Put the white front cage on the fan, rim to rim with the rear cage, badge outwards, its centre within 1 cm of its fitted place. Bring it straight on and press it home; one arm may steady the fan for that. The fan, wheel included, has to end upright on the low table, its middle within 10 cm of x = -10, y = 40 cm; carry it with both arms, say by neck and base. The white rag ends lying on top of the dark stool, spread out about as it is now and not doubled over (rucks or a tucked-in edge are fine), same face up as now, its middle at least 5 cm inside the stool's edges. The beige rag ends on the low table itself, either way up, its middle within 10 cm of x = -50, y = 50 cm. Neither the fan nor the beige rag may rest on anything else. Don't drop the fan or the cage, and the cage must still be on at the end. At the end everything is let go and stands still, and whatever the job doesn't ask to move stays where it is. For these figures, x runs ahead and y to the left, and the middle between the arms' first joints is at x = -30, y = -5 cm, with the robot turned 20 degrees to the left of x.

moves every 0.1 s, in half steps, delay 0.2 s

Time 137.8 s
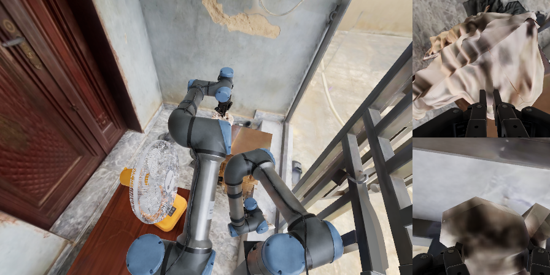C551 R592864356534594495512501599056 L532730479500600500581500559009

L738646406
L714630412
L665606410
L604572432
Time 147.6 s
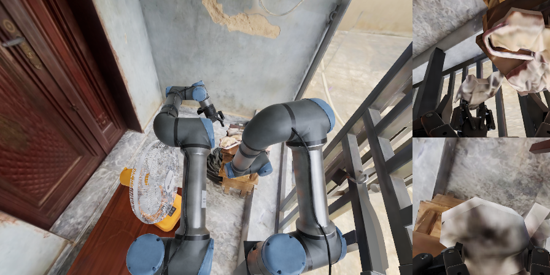C551 R551768409488599510401488492056 L519739457542577452576500565082

R425434634533438505490
R424430628535440500490
R430432613532446499490
R443444586528456497490
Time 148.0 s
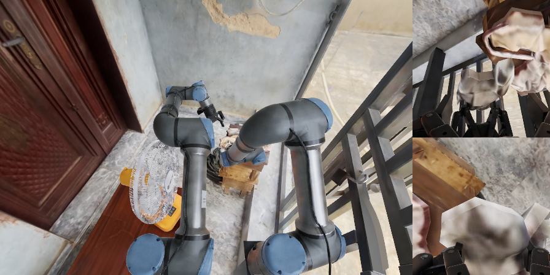C551 R540759428480596522408490461056 L519739457542577452576500565082

R463462557518472499490
R482484523508488501490
R493498505
R498504498
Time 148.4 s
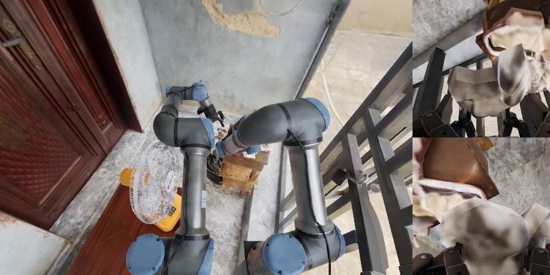C551 R530747446473591532424500435056 L519739457542577452576500565082

R500506498
R500504498
hold
hold
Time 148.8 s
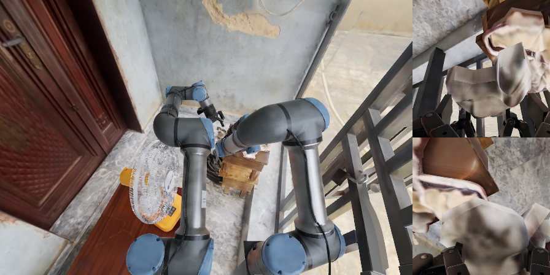C551 R529747447472590532424500435056 L519739457542577452576500565082

hold
L502504498
L505510495
L509516490
L512520486
L514520486498500502500
L511514490
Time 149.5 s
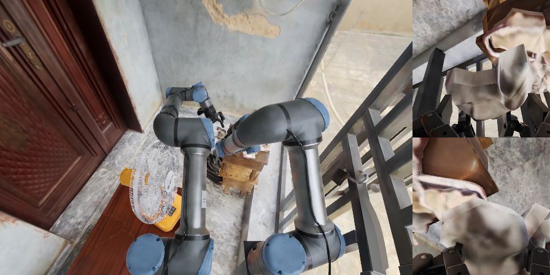C551 R529747446472591532424500435056 L520741456542577452576499565082

L511512490
L509516490
L510518488
L511512492
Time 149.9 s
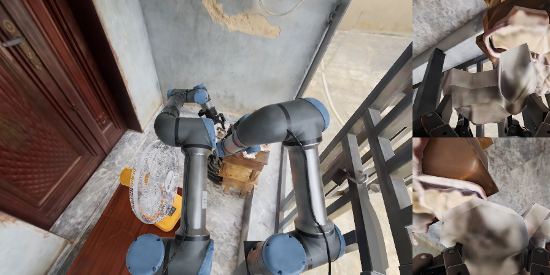C551 R529747446472591532424500435056 L521743455541578452576500566082

L511514490
L509510490
L507510493
L507508493
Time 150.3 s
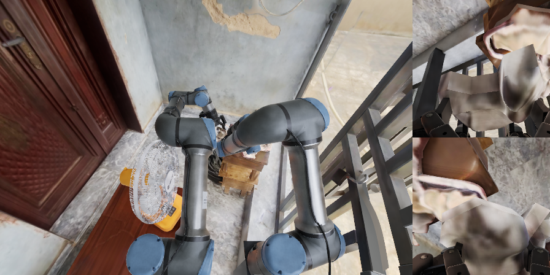C551 R529747446472591532424500435056 L523745454541578452576501565082

L507508495
L507510493
L507508495
L507508493
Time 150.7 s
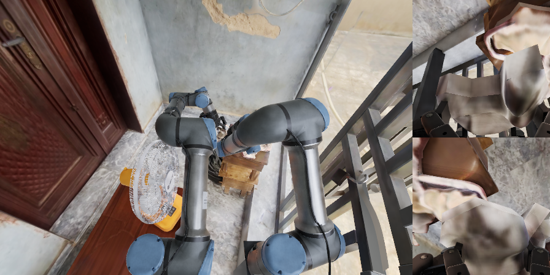C551 R529747446472591532424500435056 L523746453541578452576501566082

L507506493
L505506495
L505506495
L505506495
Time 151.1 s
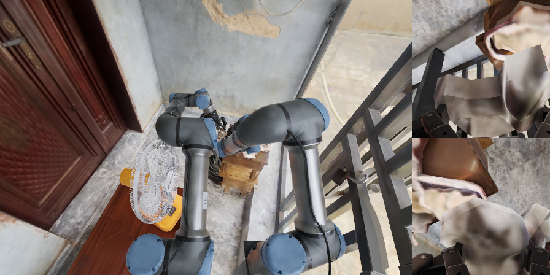C551 R529747446472591532424500435056 L524747452541578452576501566082

L507508493500502502500
L506504497
L503504495
L504504497
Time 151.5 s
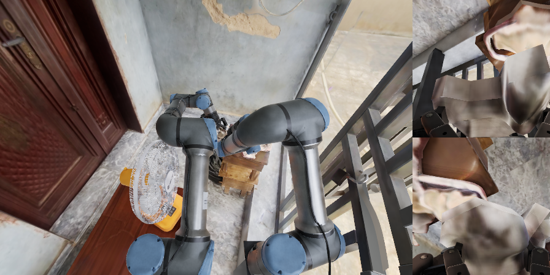C551 R529747446472591532424500435056 L524748451540578452576501565082

L505506495
L505506495
L505508495
L505506495
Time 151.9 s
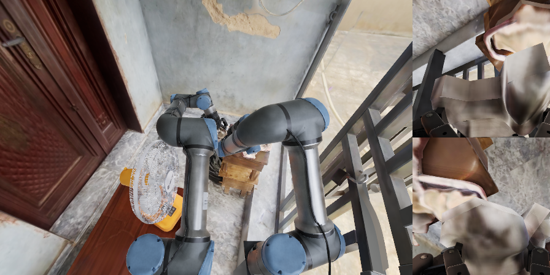C551 R529747446472591532424500435056 L525749451540578452576501565082

L506502497
L504502497
L502502498
L502502498
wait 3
L502502500500500500460
L502502500500500500460
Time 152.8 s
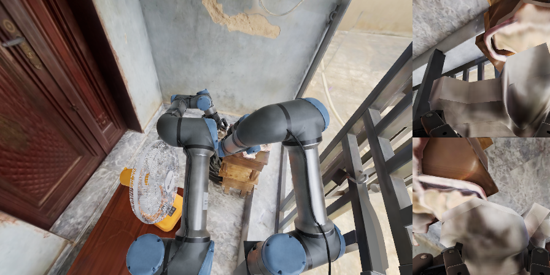C551 R529747446472591532424500435056 L525749451540578452576501565082

L502500500500500500460
L502500500500500500460
L502500500500500500460
L502500500500500500460
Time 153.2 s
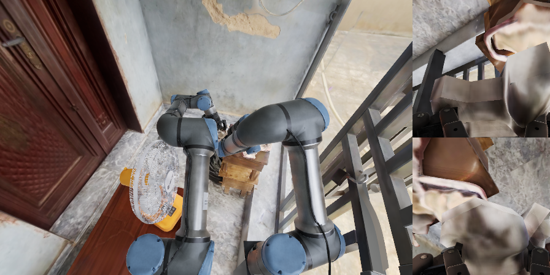C551 R529748446473591532424500435056 L525749450540578452576501565060

L502500500500500500460
hold
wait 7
R498498500500500500524
R498498500500500500524
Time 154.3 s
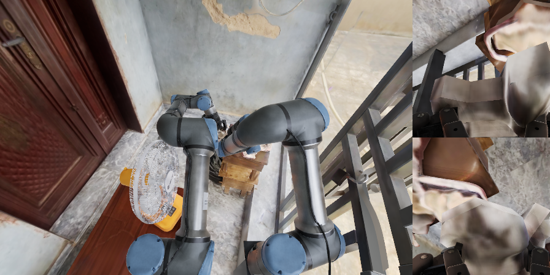C551 R529748446473591532424500435056 L525749450540578452576501565060

R498498500500500500524
R498498502500500500520
R500498502500500500507
hold
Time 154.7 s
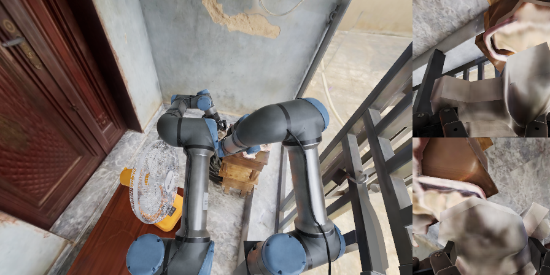C551 R529748446473591532424500435076 L525749450540578452576501565060

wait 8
R504490497
R505482495
R512462486
R517448479
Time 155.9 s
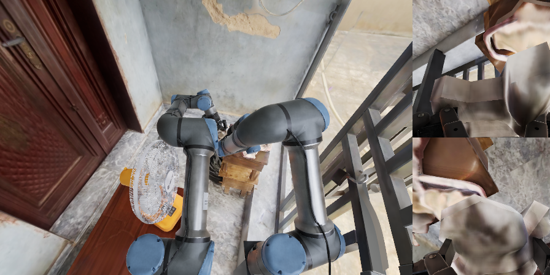C551 R529747446473591532424500435080 L525749450540578452576501565059

R520436476
R520438476
R515452481
R512468486
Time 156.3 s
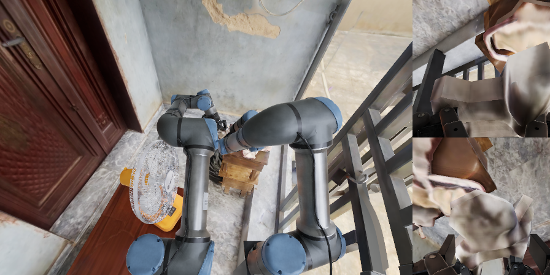C551 R532737443473591532424500435080 L525749450540578452576501565059

R505486493
R504496497
hold
hold
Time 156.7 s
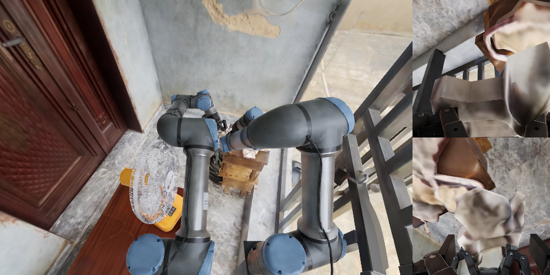C551 R534732441473591532424500435080 L525749450540578452576501565059

hold
L485506505500498498490
L444520515502494498490
L381540528504488497490
L317564532504480497490
L262580529506474497490
L218596512508470497490
